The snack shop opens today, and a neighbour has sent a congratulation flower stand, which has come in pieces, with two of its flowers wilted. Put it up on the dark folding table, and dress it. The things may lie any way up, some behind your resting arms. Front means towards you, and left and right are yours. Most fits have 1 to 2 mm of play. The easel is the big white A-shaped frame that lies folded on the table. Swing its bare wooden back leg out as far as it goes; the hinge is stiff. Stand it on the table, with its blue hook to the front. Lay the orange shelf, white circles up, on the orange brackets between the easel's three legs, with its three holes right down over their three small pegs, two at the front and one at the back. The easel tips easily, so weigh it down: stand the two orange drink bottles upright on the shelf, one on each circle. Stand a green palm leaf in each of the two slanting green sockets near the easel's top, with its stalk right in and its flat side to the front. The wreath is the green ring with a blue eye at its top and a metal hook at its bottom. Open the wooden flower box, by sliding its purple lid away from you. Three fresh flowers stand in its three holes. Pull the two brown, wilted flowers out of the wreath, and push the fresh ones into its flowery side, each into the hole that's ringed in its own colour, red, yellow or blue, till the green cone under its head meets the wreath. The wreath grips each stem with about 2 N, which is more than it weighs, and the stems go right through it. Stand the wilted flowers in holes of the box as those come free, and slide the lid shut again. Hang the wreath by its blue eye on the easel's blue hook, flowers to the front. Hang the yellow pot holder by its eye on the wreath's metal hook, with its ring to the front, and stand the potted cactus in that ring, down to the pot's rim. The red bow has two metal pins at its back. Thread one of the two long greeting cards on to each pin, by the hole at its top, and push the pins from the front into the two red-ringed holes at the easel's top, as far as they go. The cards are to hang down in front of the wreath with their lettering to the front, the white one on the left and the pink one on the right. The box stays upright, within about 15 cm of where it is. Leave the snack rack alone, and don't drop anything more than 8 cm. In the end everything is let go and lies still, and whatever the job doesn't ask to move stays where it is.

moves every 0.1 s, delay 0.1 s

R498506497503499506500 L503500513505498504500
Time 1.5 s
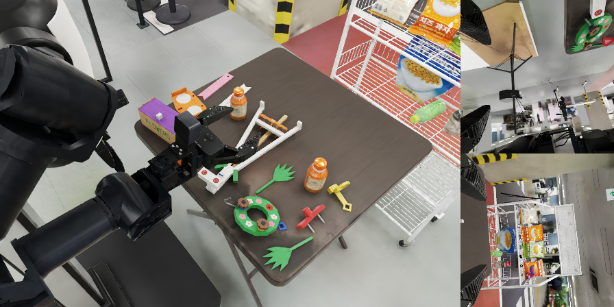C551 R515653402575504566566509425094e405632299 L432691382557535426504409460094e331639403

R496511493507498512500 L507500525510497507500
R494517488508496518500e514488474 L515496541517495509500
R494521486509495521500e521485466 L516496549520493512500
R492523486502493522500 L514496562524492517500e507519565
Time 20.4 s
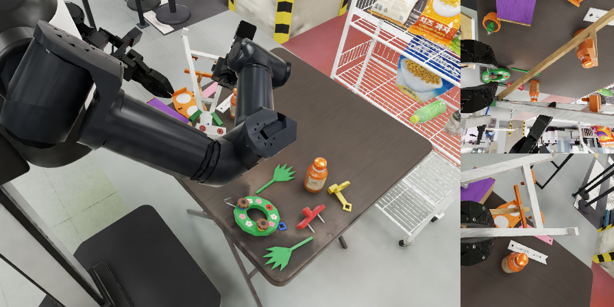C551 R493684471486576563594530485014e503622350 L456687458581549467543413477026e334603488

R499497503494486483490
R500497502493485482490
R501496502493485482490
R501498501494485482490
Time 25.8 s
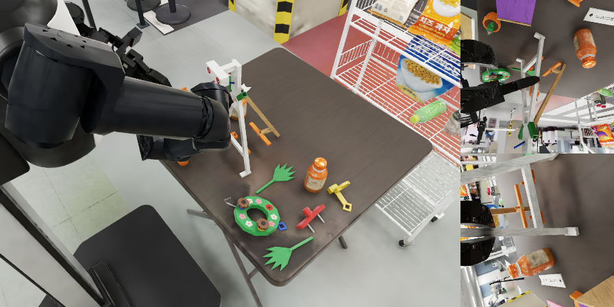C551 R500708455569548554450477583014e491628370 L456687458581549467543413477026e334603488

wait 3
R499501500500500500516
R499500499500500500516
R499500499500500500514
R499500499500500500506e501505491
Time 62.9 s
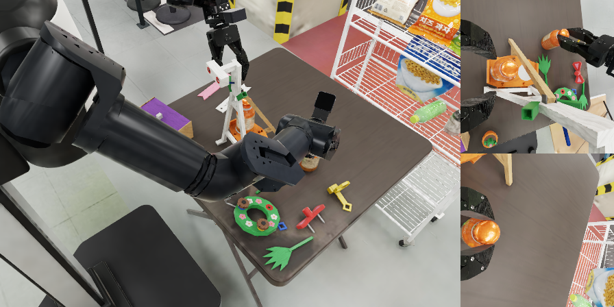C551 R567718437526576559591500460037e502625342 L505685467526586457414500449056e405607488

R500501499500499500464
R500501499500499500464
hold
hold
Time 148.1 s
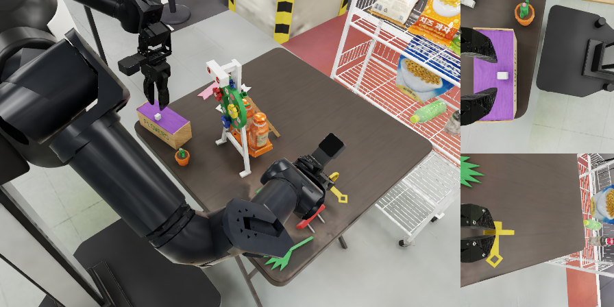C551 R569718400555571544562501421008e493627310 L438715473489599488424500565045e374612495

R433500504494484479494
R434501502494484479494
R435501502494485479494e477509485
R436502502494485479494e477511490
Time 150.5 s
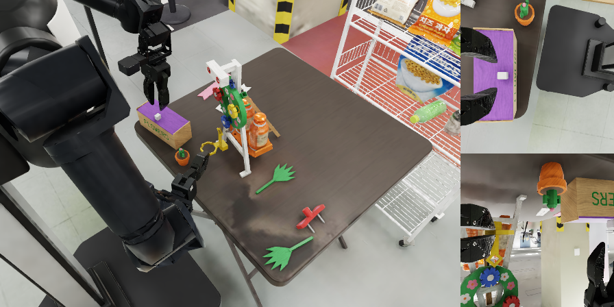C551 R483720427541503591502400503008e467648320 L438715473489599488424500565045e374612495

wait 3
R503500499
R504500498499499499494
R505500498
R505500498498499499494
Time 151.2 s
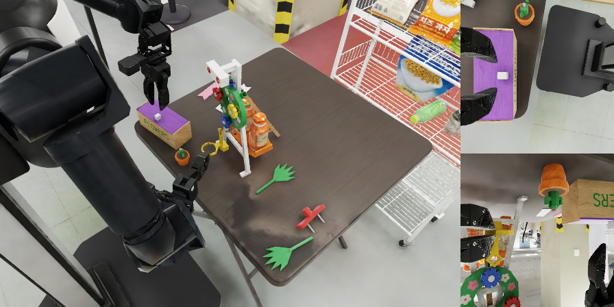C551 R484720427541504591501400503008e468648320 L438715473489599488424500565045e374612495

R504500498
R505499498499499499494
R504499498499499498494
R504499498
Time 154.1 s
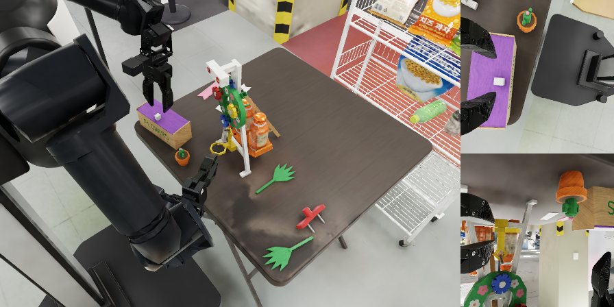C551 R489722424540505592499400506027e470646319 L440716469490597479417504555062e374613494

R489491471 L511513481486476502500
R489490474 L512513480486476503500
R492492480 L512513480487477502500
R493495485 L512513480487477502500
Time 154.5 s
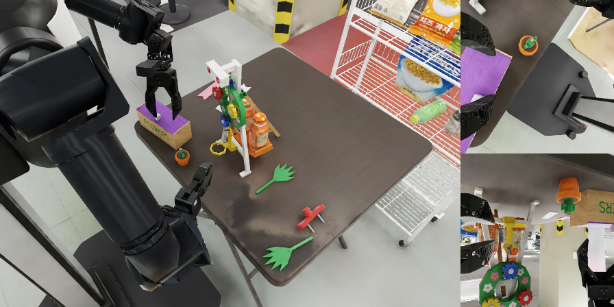C551 R485719413540505592499400506027e471643310 L445721461499591459403509523066e374618491

R496497492 L511513480486476502500
R498500496 L512513480486476502500
L510514481486477502500
L511513480486477502500
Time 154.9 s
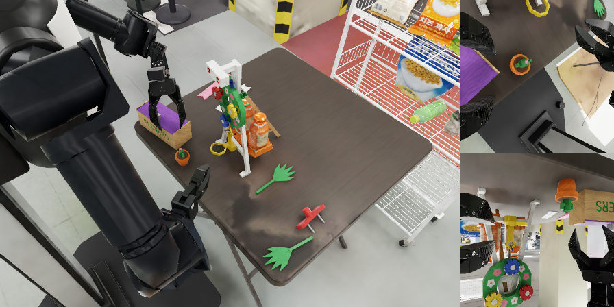C551 R484718411540505592500400506027e471642308 L451725453514581444401508487066e372624487

L509512484489480502500
L507510485490483502500
L506506489493488501500e493512489
L503505493495492501500e494510491
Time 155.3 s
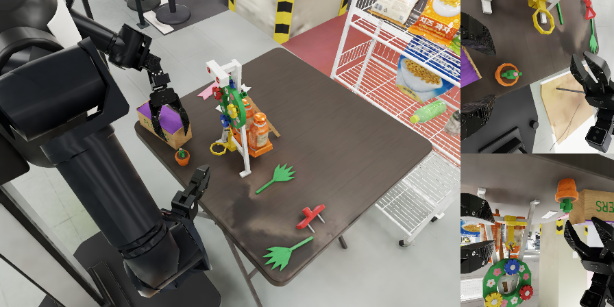C551 R484718411540505592500400506027e471642308 L455729447529573437408502461066e369629483

L502502497497496501500
hold
hold
hold
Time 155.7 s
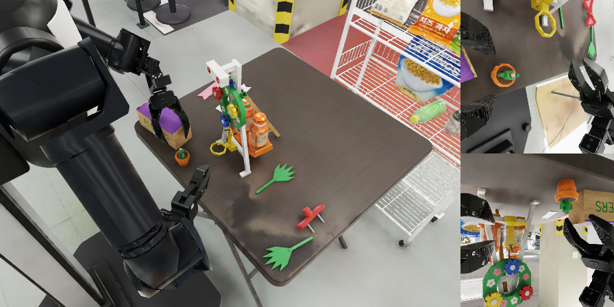C551 R484718411540506592500400506027e471641308 L456730445531571436410500456066e369632481

hold
L503508493
L506515486
L506516483
L504515486
L503513490
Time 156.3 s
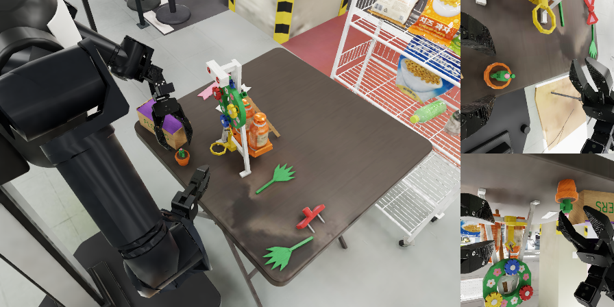C551 R484718411540506592500400506027e471641308 L459735441531570436410500456066e372634478

L502511491
L502510492
L502509492
L501506494500501499460
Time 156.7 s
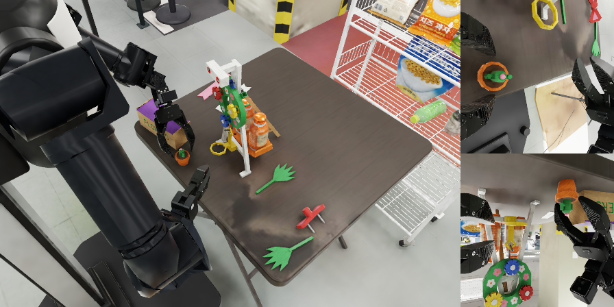C551 R484718411540506592500400506027e471641308 L460739438531571436410500456066e375637475

L499503498500501500460
L498502500501500500460
L499501500501500500460
L498501499500500500460
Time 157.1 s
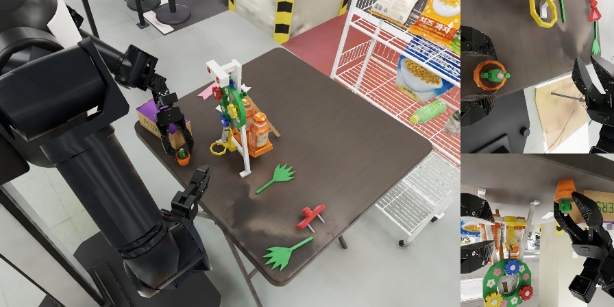C551 R484718411540506592500400506027e471641308 L461740436532570436410501456047e376637474

L498501500500500500460
L498501500
L498501500
L498501501
L498501501
L498501501
L498501501
L498501501
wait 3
R503496497501503506500 L500488500
R506493494501506512500 L500475500
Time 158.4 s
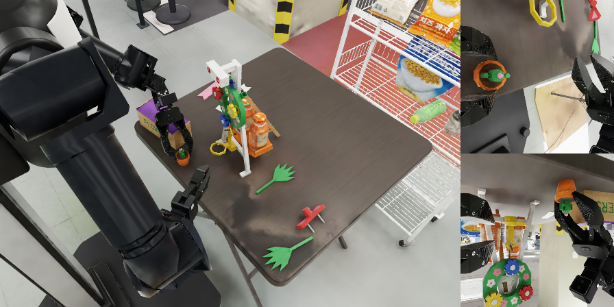C551 R484718410540506591501400506027e472641307 L460739437531571437410500456047e375637475

R509488493503508519500 L514464494499492499490
R510485493504510524500 L527460490499484499490
R511484492504510524500 L532460484499479499490
R509482493504510524500 L535461483499476498490
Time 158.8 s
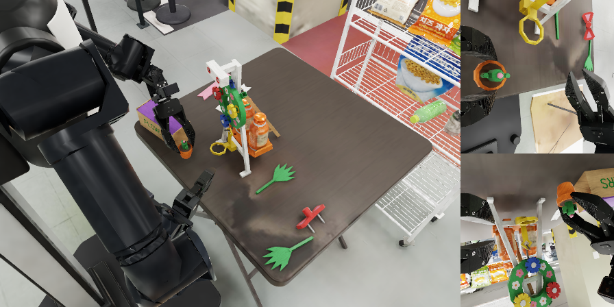C551 R489715406548517586529404502027e474635300 L466728436541572444419500441047e367633479

R508485494503509521500 L534463483499476498490
R506485496503507517500 L532466484499477499490
R504489498503505512500 L532474489499483499490e504516482
R503492499502503509500 L532480492498488498490e510517481
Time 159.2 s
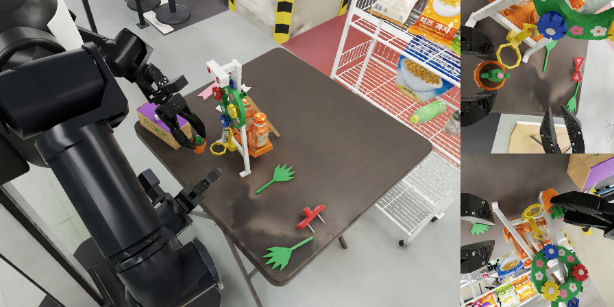C551 R492710402552528580554416494027e477629294 L478716432557572461444500417047e364636476

R500496501501502505500 L529493505499493498490
R500497501 L526501508499497499490
R499498502 L521505512
R499498502 L518502508
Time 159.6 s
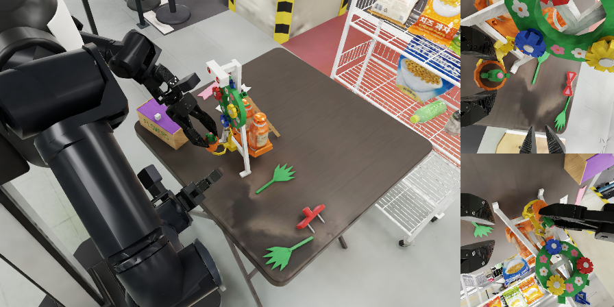C551 R492709402553530579558419492027e478627292 L488715433561571466451500413047e369640471

R500499502 L511500504
L506498500
L503497497
R500499502 L503497498
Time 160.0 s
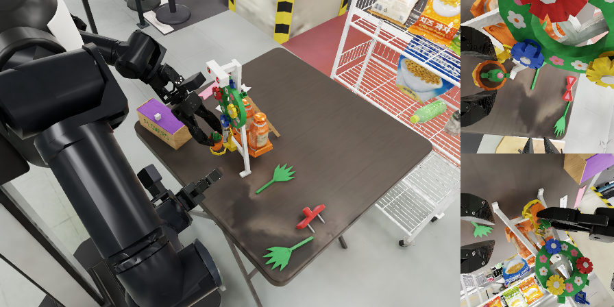C551 R492709402553530579558419492027e478627292 L491716435561571466452500412047e372640471

R500499502 L504497498
L503497498
L503497498
L503496498
L503496498
L503497498
L503497498
L503496498
L503497498
L503497498
L503496498
L503497498
L503497498
L503497498
L503497498
L503497498
L503497498
L502498499
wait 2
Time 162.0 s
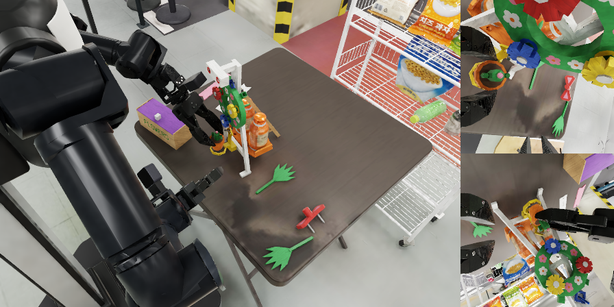C551 R492709402553530579558419492027e478627292 L492716435562571466452500412047e372640471

hold
L501499500498501501490
L501499499497501502490
L502500501497500502490
L502500500496501502490
L502503502
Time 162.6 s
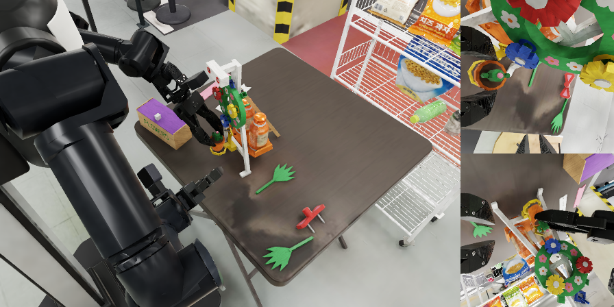C551 R492709402553530579558419492027e478627292 L492716434559571462450495413047e374640471

L502505503
L500507500
L500508499
L499506499
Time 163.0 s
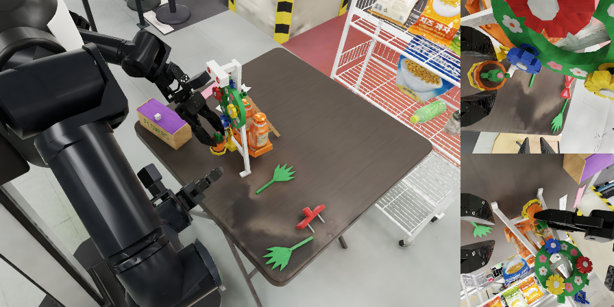C551 R492709402553530579558419492027e478627292 L493717435559571461450494414047e375640471

L499506499
L499507499
L499507499
L498507499
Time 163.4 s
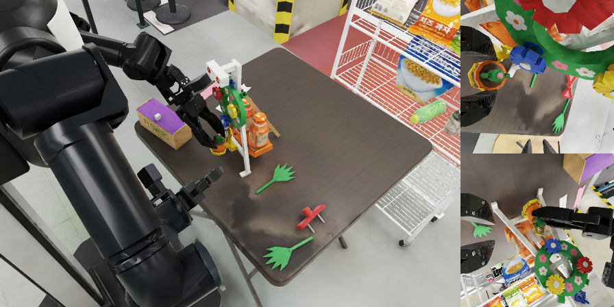C551 R492709402553530579559419492027e478627292 L493719435559571461450494414047e376640470

L499507499
L498507499
L499505500
L499502500
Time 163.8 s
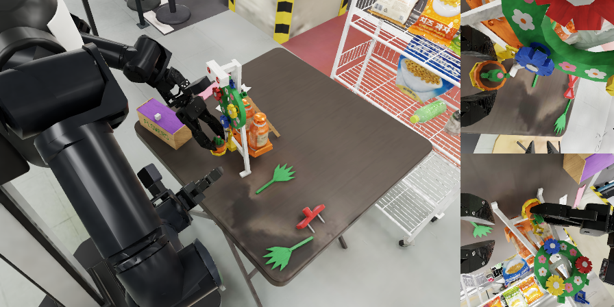C551 R492709402553530579559419492027e478627292 L493721435559571461450494414047e376641470

hold
hold
hold
L499501499500500500516
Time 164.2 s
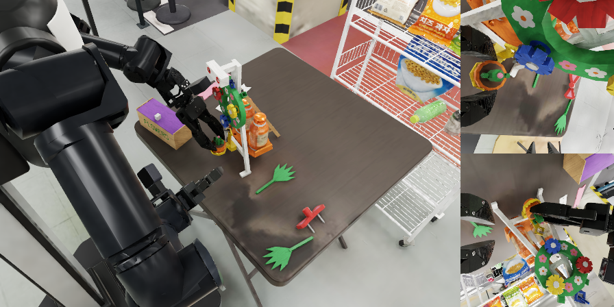C551 R492709402553530579559419492027e478627292 L493722435559571461450494414047e376641470

L499500500500500500516
L500500500500500500514
L500500500500499500508
R509504493501505505500 L494493505
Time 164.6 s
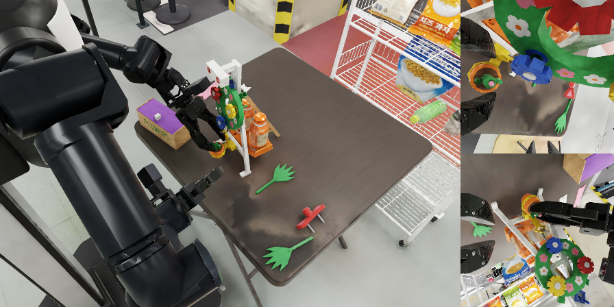C551 R492709402553530579559419492027e478627292 L492722435559571461450494414060e375641470

R519508486502510510500 L488486507
R531512477501515514500 L483480511
R537515472501518517500 L479477509
R539515472502519518500 L479477507
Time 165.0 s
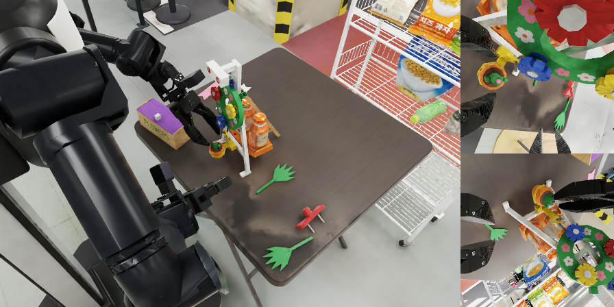C551 R501713396559538571570431479027e478625291 L487716437559571461450494413062e370639473

R539516472502519518500 L480479506
R539515472502519518500 L485484504
R539514472502519518500 L489489504
R540514471501519518500 L494494502
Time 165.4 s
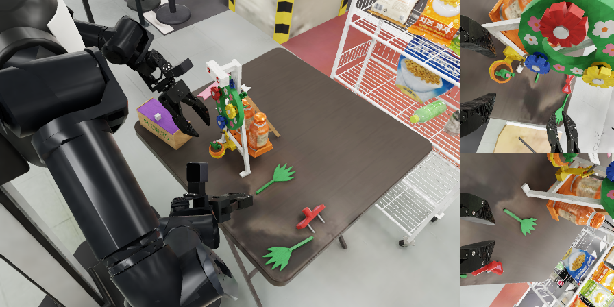C551 R516720385564554555577454456027e480622289 L480708439559571461450494413062e362635477

R540514471501519518500 L498499502
R540513472502519517500e503493496
R541513472502519517500e503495498
R540515470501519518500
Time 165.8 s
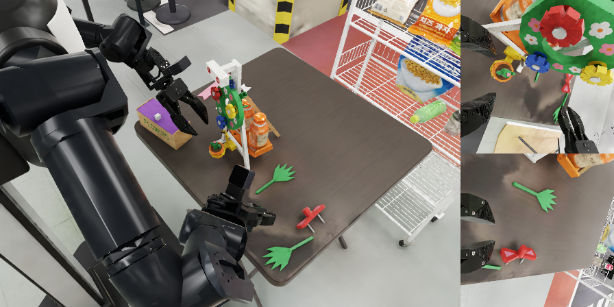C551 R530726375559571539571477434027e483618288 L479707439559571461450494413062e361634477

R541514471501518517500
R538510475501516514500
R533509478500514512500
R523507484500510508500
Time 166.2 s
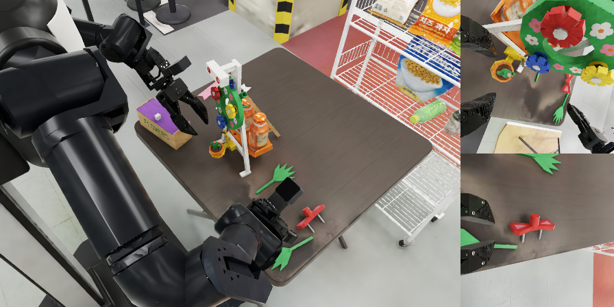C551 R543732364548583528556495417027e486617289 L479708439559571461451494413062e361634477

R518504489500507505500
R507504493500503503500
R504501496
R501501497
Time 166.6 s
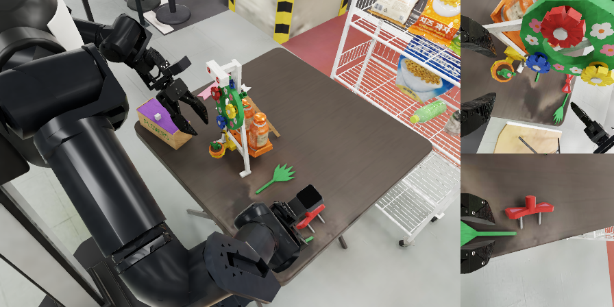C551 R549733361544586525549500413027e487618291 L479708439559571461451494413062e361634477

R501501497
R501501497
R500501498
R500501498
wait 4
R504508501
R508515503
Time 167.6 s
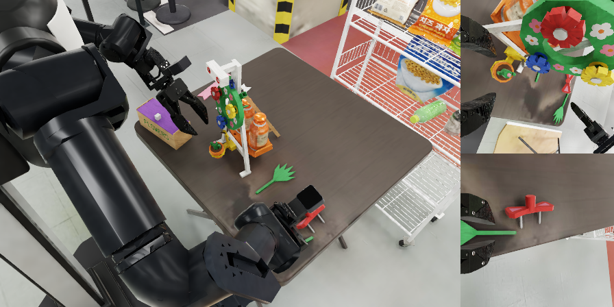C551 R549734361544586525549499413027e487618292 L479708439559571461451494413062e361634477

R509517504
R509516503500501500500
R507513503
R505510502
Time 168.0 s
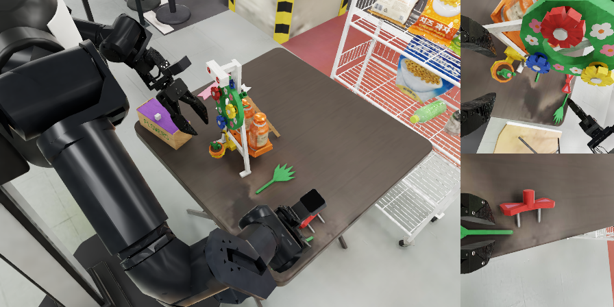C551 R552740363544586524549500413027e487623296 L479708439559571461451494413062e361634477

R505507501
R505507502
R504508503
R504508502
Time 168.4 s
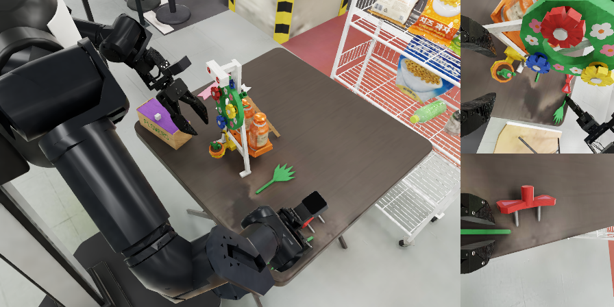C551 R554744363544586524549499413027e487626299 L479708439559571461451494413062e361634477

R502505501500501501474
R501502500499501500474
R500501500500500500481
R498501501500499501494
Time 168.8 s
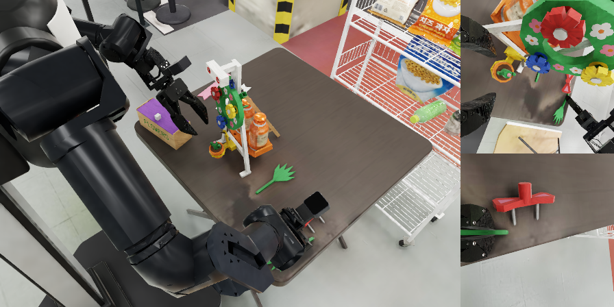C551 R556745364545586524548499412007e487628301 L479708439559571461451494413062e361634477

R498501500500500501494
R498501499500500500494
R498501499
R498501499
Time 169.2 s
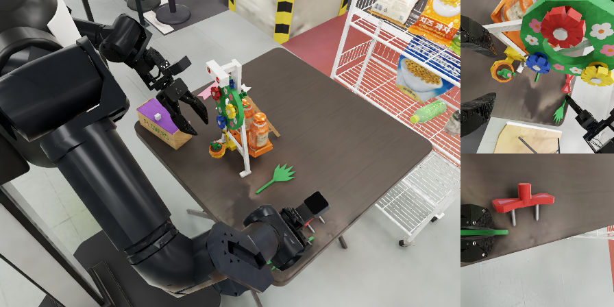C551 R556745364545586524548499412007e487628301 L479708439559571461451494413062e361634477

R498501499
R498501499
R498501500
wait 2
R499488500 L495496496501498493464
R498475500 L490493492502496487464
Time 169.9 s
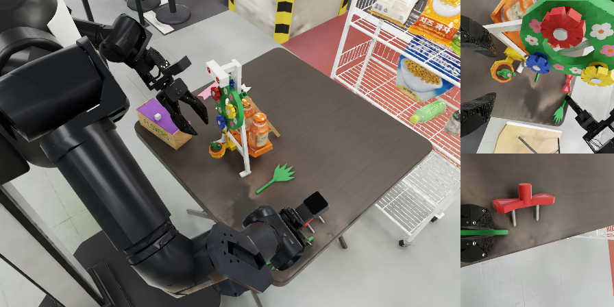C551 R555745364544586524548499412007e487627300 L480707439561569462451495413059e359634477

R487465503499500503494 L479494484501495482470
R471464507498500505494 L478489481501494477486
R455466512498499508494 L473492479501493477500
R447468513498499510494 L473493478501493477500
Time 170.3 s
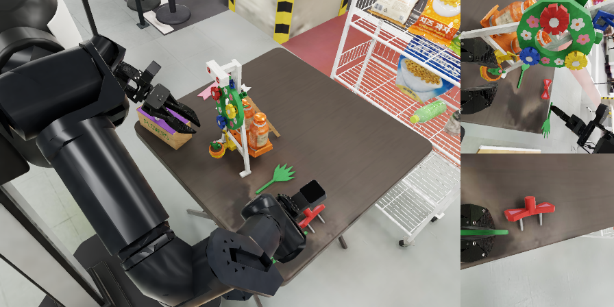C551 R546733363539590520547499412007e488619294 L475701435582548470460512409027e344633472

R447469520499499511494 L472494479502493477500
R448471525501499512494 L474494479502493477500
R452473534503500514494 L476494479501494477500
R456475538503501516494e499513510 L477494480501494478500
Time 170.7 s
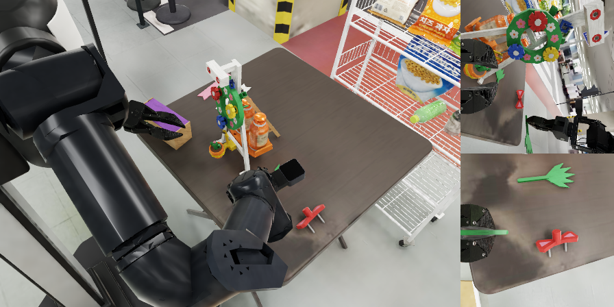C551 R524722371522596519547507412007e489614291 L465696428597516481478526406027e337637460

R459475545504501516494e499521515 L480496484501494481500e511522464
R461476545505502516494 L484497485501495484500e515520468
R461477544505502516494 L489498492501496489500
R460478542504502516494 L493498494501498492500
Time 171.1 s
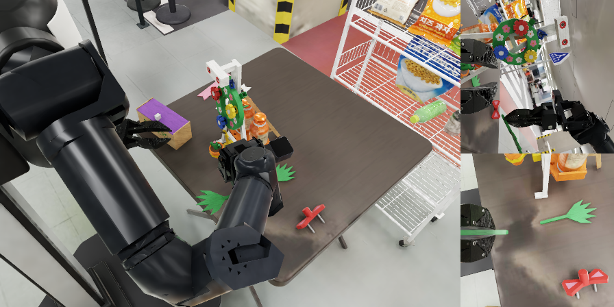C551 R504713387498597523541522411007e489620296 L457693422599489489493531405027e341645448

R461479543503505514494 L498498499501499495500
R463478545503509512494
R463478546502515509494
R466478545501519506494 L501498499
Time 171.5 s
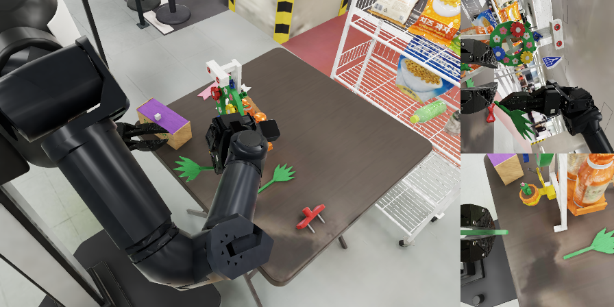C551 R488705404482594527526531409007e486629304 L456693421598484491496532405027e344647445

R468481539501517504494 L501499499
R474483533501515503494 L501499499
R483488523500511502494
R487491517500508502494e501504511
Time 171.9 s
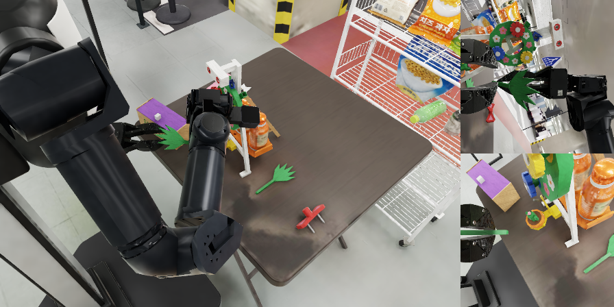C551 R477698418484594531502532405007e478639311 L456693421598484491496532405027e344647445

R495495509500504501494e507498505
R499496504
R502498501
R502499501
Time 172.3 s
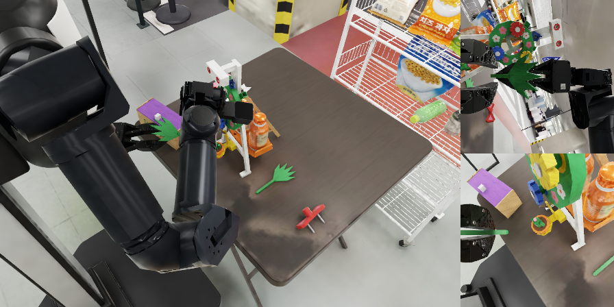C551 R475697421484593532497532405007e478640314 L456692421598484490496532406027e344647445

R502499501
R502499501
R502499501
R502499501
R502499500
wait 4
L511498498
L522496497499499500500
L525494497
L520496496
L516498498
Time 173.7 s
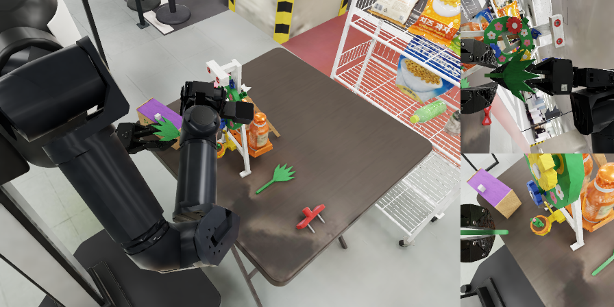C551 R475697421484593532497532405007e479640314 L464691420598484492497532405027e347648444

L515497498
L509498499500500500473
L503499499500500499473
L500501500500500500480
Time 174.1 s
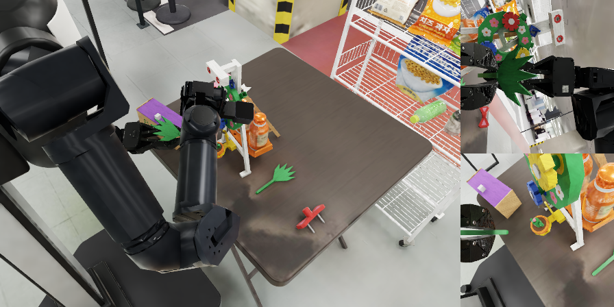C551 R475696421484593532497532405007e479640314 L469690419598483492497532405014e349649443

L500501499500500500494
L499501499500500500494
L499501499500500500494
hold
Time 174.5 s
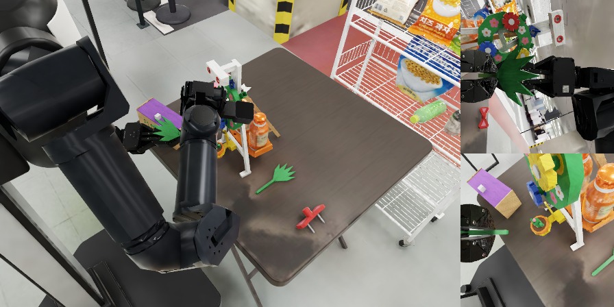C551 R475696421484593532497532405007e479640314 L469690420598483492498532405007e350650443

hold
R500500500500501500514
R500500500500501500514
R500499500500500500512
R499499500500500500505e513492498
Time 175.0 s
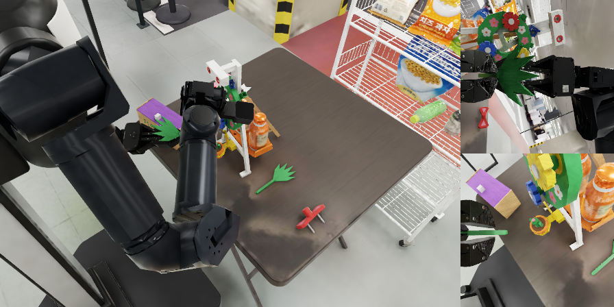C551 R475696421485593532496532405017e479640313 L469690419598483492498532405007e350650443

R501489497e518487495
R504479492
R504472492 L501489509493498504494
R505470491 L503478517487496508494
